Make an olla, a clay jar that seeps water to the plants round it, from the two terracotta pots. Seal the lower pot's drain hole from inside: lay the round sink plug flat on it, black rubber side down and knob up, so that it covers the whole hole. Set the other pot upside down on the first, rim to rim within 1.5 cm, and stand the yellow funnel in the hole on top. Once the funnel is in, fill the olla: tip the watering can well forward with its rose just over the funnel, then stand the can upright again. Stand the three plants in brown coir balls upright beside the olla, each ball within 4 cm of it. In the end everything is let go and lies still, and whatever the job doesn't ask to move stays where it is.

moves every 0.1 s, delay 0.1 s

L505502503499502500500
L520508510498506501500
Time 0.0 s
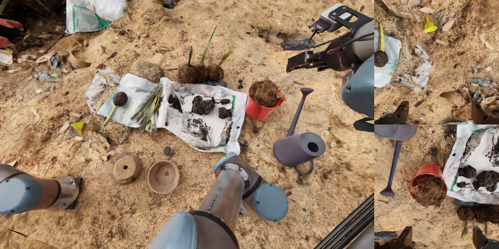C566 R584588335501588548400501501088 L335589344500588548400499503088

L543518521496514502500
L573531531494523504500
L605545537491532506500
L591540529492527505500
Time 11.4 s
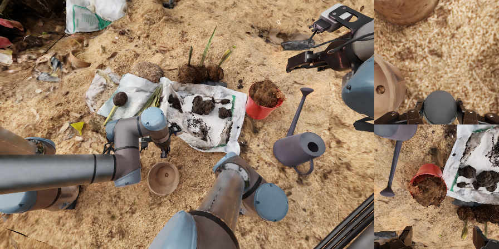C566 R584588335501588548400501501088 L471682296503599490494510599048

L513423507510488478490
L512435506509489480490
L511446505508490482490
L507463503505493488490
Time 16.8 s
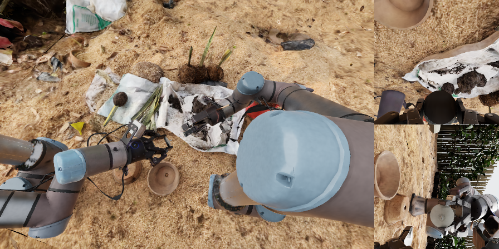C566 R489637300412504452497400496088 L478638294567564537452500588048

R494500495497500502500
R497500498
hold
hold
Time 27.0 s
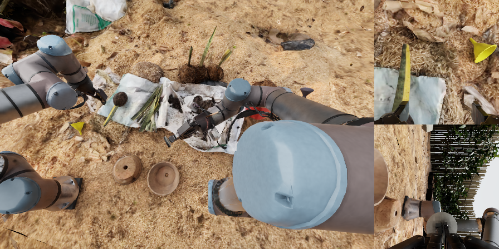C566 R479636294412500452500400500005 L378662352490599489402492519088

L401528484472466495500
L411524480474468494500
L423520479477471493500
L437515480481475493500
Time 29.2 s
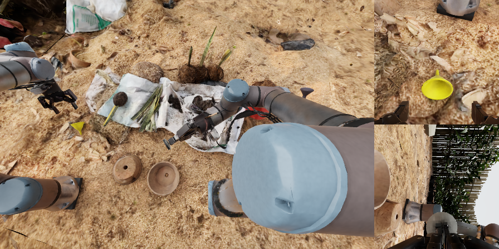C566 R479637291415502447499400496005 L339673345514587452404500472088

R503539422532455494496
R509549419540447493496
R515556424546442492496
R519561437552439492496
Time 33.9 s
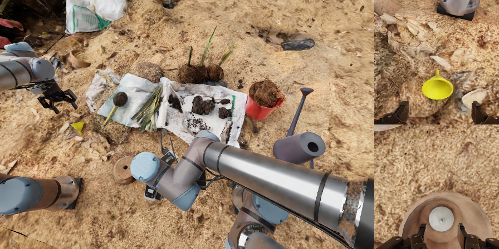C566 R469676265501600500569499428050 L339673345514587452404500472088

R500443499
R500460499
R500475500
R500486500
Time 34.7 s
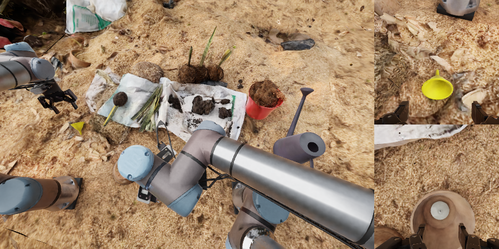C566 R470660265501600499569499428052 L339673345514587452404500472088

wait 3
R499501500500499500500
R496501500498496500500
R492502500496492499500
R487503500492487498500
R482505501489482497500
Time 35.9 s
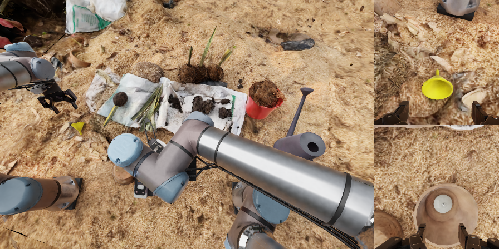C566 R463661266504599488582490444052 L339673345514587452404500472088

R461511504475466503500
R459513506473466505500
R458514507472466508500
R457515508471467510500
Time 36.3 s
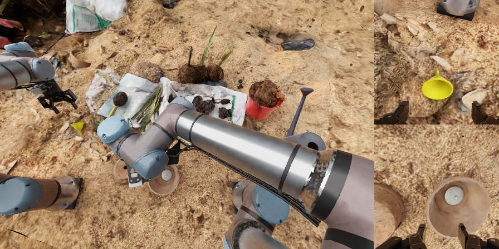C566 R454663266508595470594483472052 L339673345514587452404500472088

R457516510471469512500
R458516511472471514500
R460516512473474515500
R463516512474476516500
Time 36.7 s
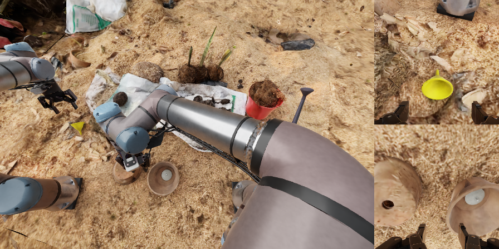C566 R444667269510586451599489501052 L339673345514587452404500472088

R466516512476480516500
R469515511479483515500
R474514510482486514500
R479512509486489512500
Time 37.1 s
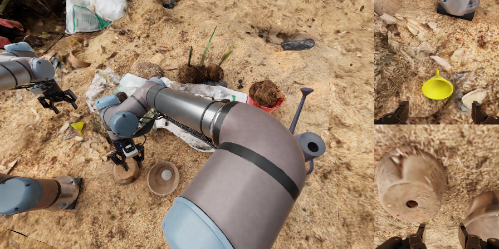C566 R435670271510576436598504520052 L339673345514587452404500472088

R485509506490493509500
R490506504493496506500
R495504502496498503500
R498502501
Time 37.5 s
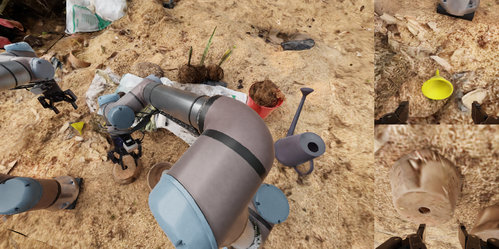C566 R431672273508571430595515526052 L339673345514587452404500472088

hold
hold
hold
hold
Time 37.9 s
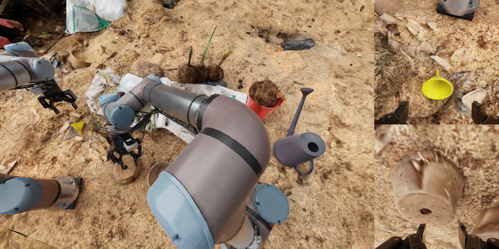C566 R431673273508570429595516527052 L339673345514587452404500472088

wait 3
R500501500
R500502499
R499502499
R499503498
R500504497
R500504496
R500504496500499500500
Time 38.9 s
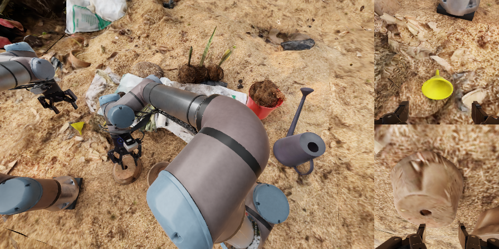C566 R431673273508570429595516526052 L339673345514587452404500472088

R500504496
R500504496
R500504497
R500504498
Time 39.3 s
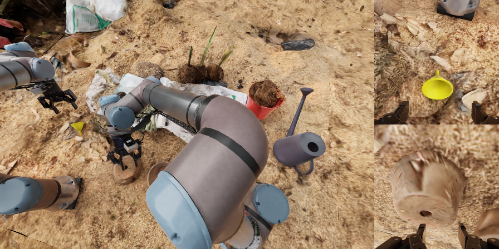C566 R431674272509570429595516527052 L339673345514587452404500472088

R500504498
R500505499
R500505499
R500505499
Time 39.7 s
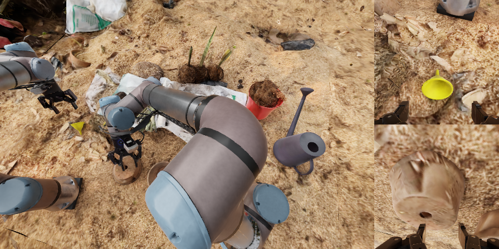C566 R430675272509570429595516527052 L339673345514587452404500472088

R500505498
R501505498
R501505498
R501504499
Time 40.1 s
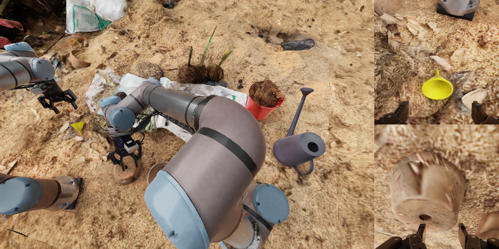C566 R430676272509570429595516527052 L339673345514587452404500472088

R500504499
R500504499
R500505499
R500505499
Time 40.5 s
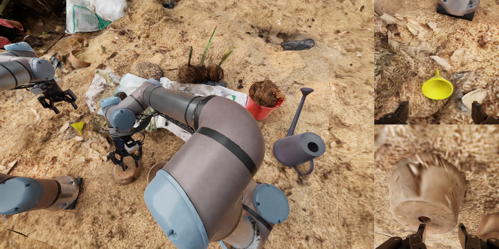C566 R430677272509570429595516527052 L339673345514587452404500472088

R500505499
R500505499
R501504499
R501504499
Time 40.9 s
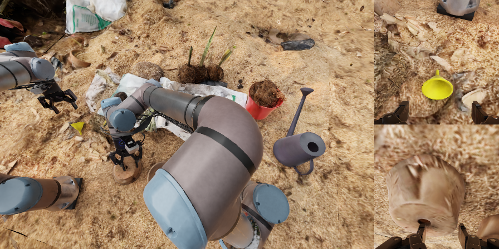C566 R430678272509570429595516527052 L339673345514587452404500472088

R501504499
R500504499
R500504499
R500504499
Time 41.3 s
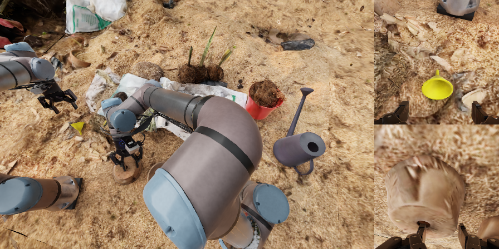C566 R431679272509570429595516527052 L339673345514587452404500472088

R500503499
R500502499
R501502499
R501501499
R501501499
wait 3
R500501499500499500485
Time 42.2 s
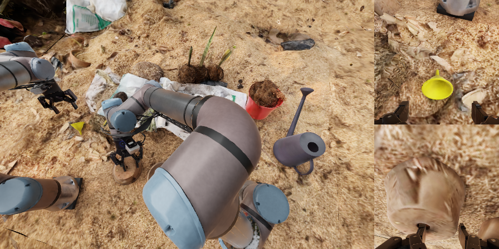C566 R430679272509570429595516527052 L339673345514587452404500472088

R500501499500499500485
R500501499500499500485
hold
R500499500500500500488
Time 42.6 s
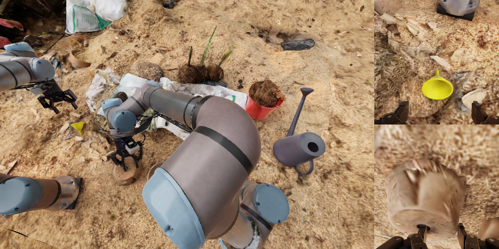C566 R430679272509570429595516527049 L339673345514587452404500472088

R500499500500500500488
R500499500500500500489
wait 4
R500497500
R500495500
R500492500
R500488501
R499481501
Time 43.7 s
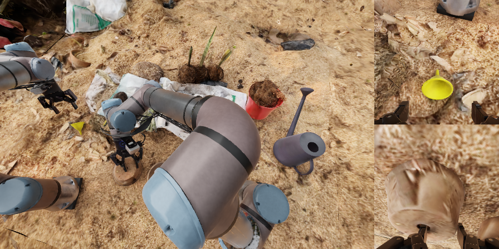C566 R431679272509569429595515527047 L339673345514587452404500472088

R499475501500500500491
R499465501500500500492
R499457501500500500492
R500451501
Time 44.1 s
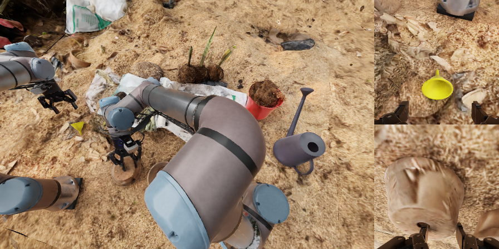C566 R431674272510569429595515527045 L339673345514587452404500472088

R501447500
R504448500
R507451499
R508459499
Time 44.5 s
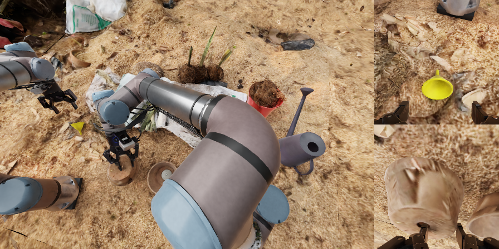C566 R431663272510569428595515528045 L339673345514587452404500472088

R508465499
R506475500
R504483500
R502490501
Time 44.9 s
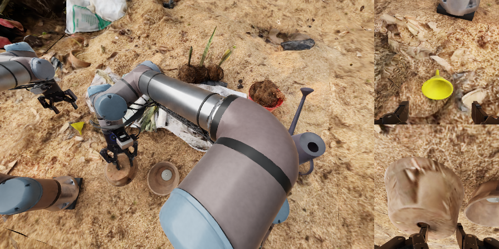C566 R433655271510569428595515528045 L339673345514587452404500472088

R500493501
R500495501
R499496501
R499497501
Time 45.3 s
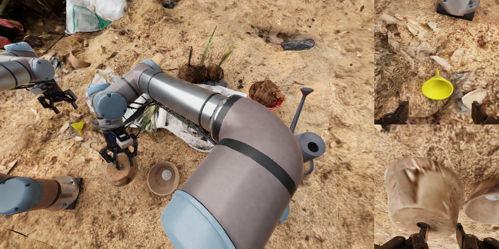C566 R434653271510569428595515528045 L339673345514587452404500472088

R499498501
hold
hold
hold
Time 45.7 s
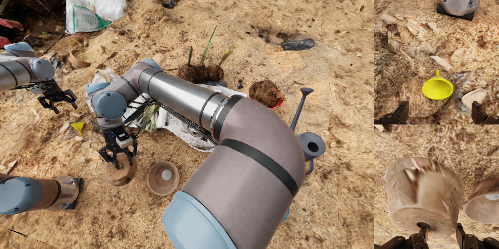C566 R433653271510569429595515528045 L339673345514587452404500472088

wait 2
R507501500
R525501500
R550502498
R577504494501500500490
R599507488
R611511480
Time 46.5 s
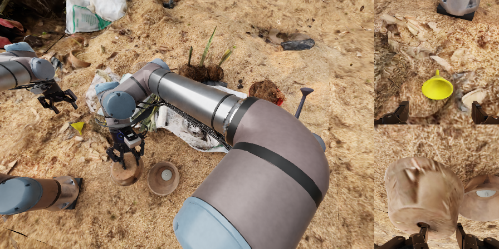C566 R443653271509570429595515527045 L339673345514587452404500472088

R613515473
R602517469
R580515472
R554512479
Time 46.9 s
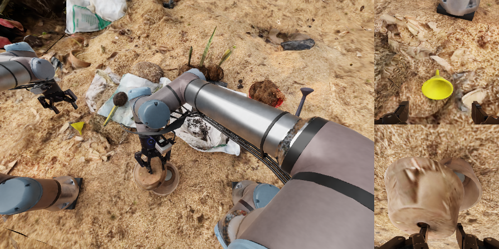C566 R469655266509570429595515527045 L339673345514587452404500472088

R532508487
R517505493
R509503496
R504502498
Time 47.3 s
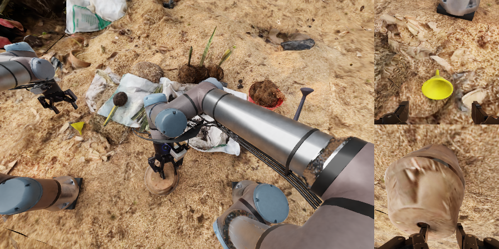C566 R479657262509570429595515527045 L339673345514587452404500472088

R502501499
hold
hold
hold
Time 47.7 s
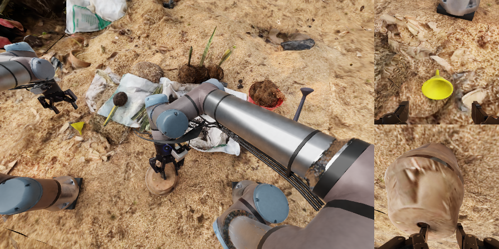C566 R480658262509570429595515528045 L339673345514587452404500472088

R500501500
R500502500
R500503500
R500504500
R500504500
R500504500
R500504500
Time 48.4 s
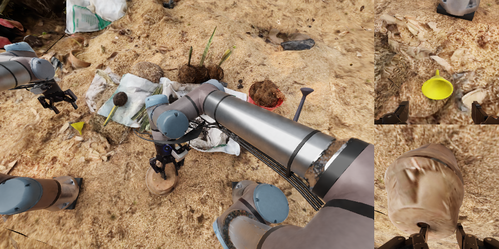C566 R480658262509570429595515528045 L339673345514587452404500472088

R500505500
R500505500
R500504500
R500504500
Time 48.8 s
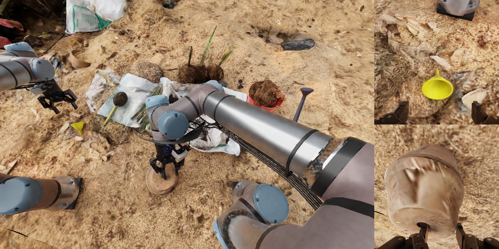C566 R480659262509570429595515528045 L339673345514587452404500472088

R500504500
R500504500
R500505500
R500504500
